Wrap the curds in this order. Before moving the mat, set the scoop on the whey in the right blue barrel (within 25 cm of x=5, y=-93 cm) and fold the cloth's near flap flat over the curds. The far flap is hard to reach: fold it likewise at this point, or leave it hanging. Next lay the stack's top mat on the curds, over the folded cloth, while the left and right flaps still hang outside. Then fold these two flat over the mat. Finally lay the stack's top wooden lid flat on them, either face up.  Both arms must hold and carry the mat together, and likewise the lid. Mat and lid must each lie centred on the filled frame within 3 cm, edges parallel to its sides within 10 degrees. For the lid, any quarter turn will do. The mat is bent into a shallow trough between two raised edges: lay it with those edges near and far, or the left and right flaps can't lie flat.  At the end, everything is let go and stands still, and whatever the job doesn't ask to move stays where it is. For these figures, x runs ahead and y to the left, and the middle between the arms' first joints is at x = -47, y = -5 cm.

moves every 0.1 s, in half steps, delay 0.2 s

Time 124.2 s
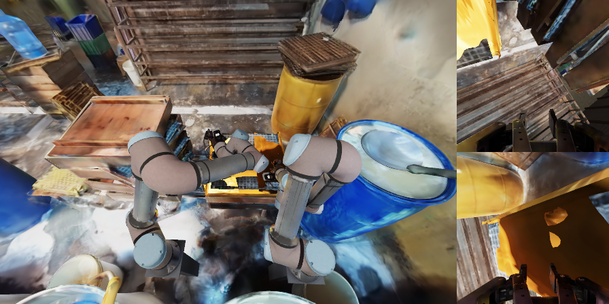C552 R568741410494565576477573436036 L468684442462518591414456473036

L317294492577440429500
L355340490560452444500
L277278457591430420500
L321326458572444435500
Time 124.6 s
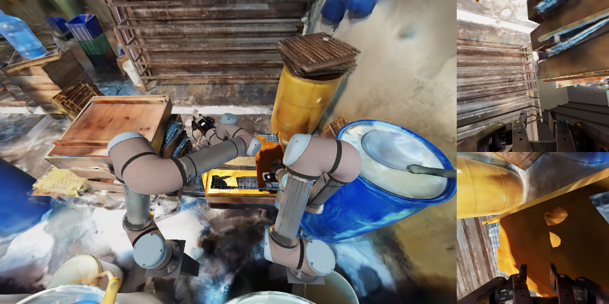C552 R568741410494565576477573436036 L449659445445505583417493445036

L266294417597426419500
L321346428574442437500
L284330390593430426500
L340376410570446443500
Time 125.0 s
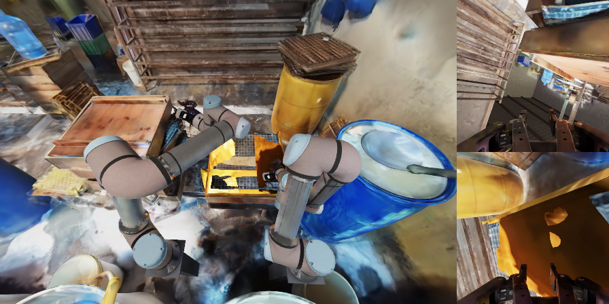C552 R568741410494565576477573436036 L425635439425499566438537431036

L318370382584438436500
L321378365588434434500
L330390361586436436500
L364414381571446447500
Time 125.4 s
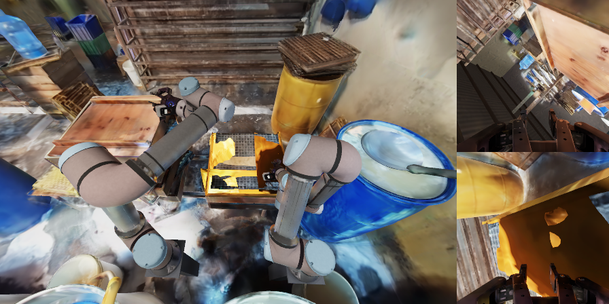C552 R568741410494565576477573436036 L403618428411502545471573438036

L410444416548462465500
L447468449529478480500
L472484474515488489500
L485492487508494495500
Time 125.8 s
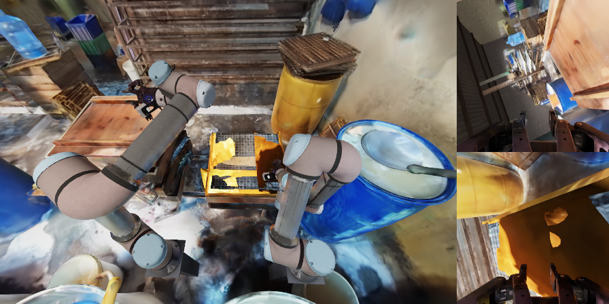C552 R568741410494565576477573436036 L386607413404513525502592460036

L494496494
L496498496
hold
hold
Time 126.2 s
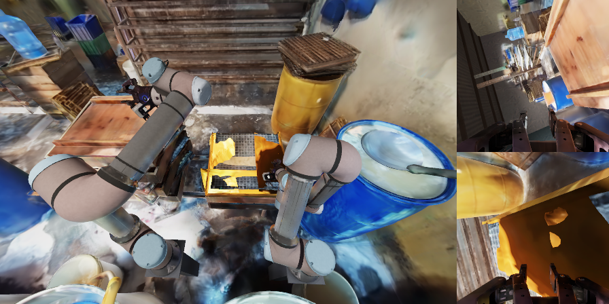C552 R568741410494565576477573436036 L383605411404515523506593465036

L496502500
L488508499504494496500
L474518498509488491500
L456532495515478487500
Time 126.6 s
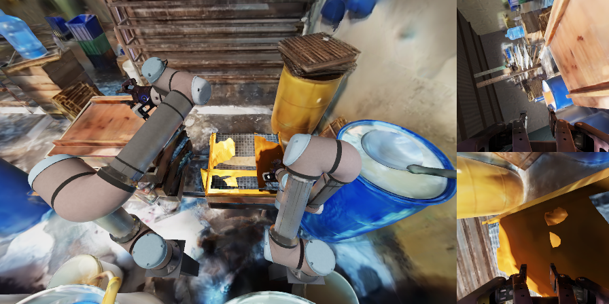C552 R568741410494565576477573436036 L383605411404515522507594465036

L437548494523468480500
L419564493528460476500
L403576490536452470500
L389590489542444467500
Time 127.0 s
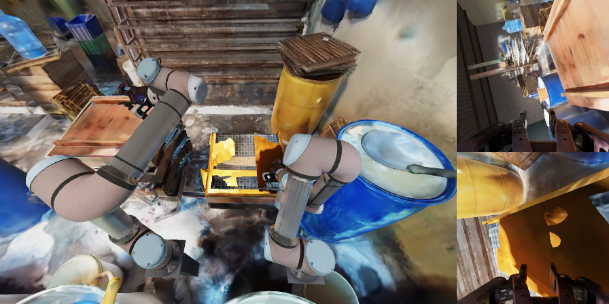C552 R568741410494565576477573436036 L378608410403519515514595472036

L377600488550438463500
L367610489556434460500
L359616491561430460500
L349620494567428459500
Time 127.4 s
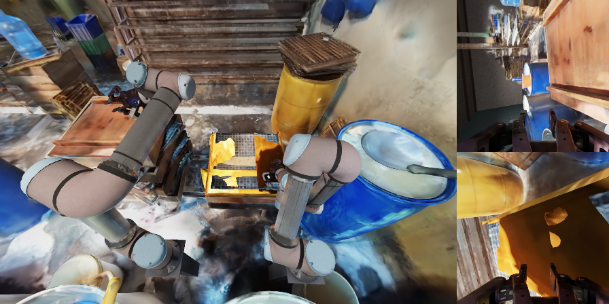C552 R568741410494565576477573436036 L365618408405531498531595494036

L342622498571426459500
L334622501574426461500
L328618503578428463500
L320610504578430467500
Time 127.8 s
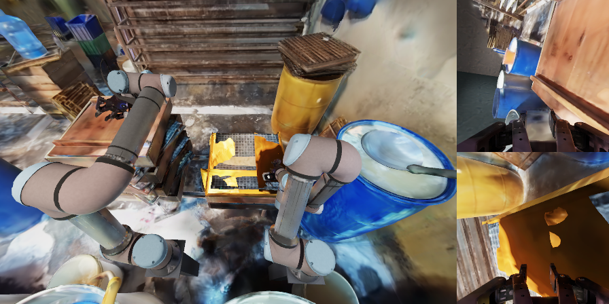C552 R568741410494565576477573436036 L347631407415550481543585531036

L316600504580432471500
L310588503581436475500
L308576501579440479500
L309564497577444483500
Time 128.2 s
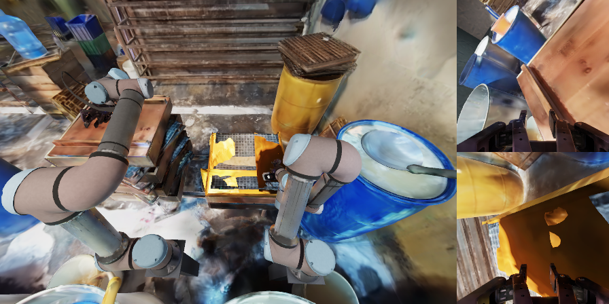C552 R568741410494565576477573436036 L326645407431569478539562568036

L313550490573450487500
L321540486567456490500
L334528481562460494500
L350520478554466496500
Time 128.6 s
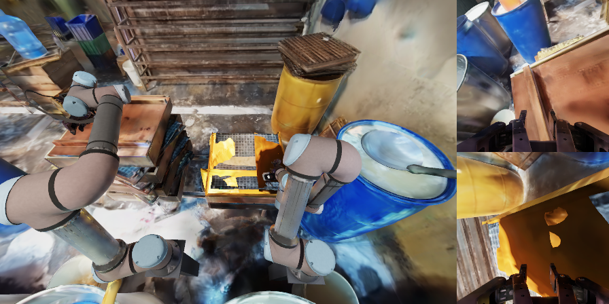C552 R568741410494565576477573436036 L303652407441580487523533592036

L372514478546472499500
L396510479536478500500
L425508485526486500500
L453506489516492499500
